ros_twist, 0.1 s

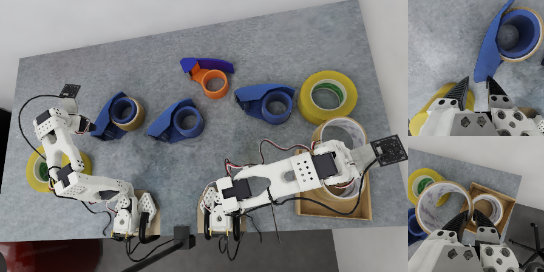R 44 -374 158, 13 -45 -88, -98 -21 -3, 7. L 201 225 91, 18 7 -98, -21 -97 -10, 27. Camera -19 -200 700, 26 18 -95, -4 -98 -19

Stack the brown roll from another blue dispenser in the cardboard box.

right_twist: {linear: {x: -0.096, y: 0.006, z: -0.043}, angular: {x: 0.17, y: 0.02, z: -0.39}}
right_gripper: {position: 0.000}
left_twist: {linear: {x: 0.003, y: -0.011, z: 0.000}, angular: {x: 0.00, y: 0.00, z: 0.00}}
left_gripper: {position: 0.028}
